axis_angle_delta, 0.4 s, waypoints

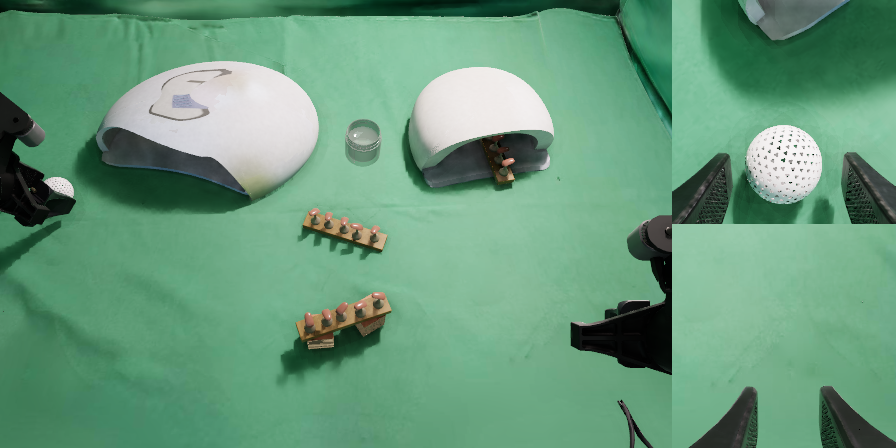R 200 -286 152, 49 -2 -87, -1 -100 1, 29. L 429 349 35, 39 -32 -86, -64 -77 0, 56. Camera -1 -13 681, 50 0 -86, -1 -100 0

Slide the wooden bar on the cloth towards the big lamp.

right position: 0.0 0.0 0.0; rotation: 0.82 0.30 -0.48 0.1; gripper: 3.0
left position: -1.1 -3.0 5.2; rotation: 0.25 -0.36 -0.90 6.2; gripper: 5.1
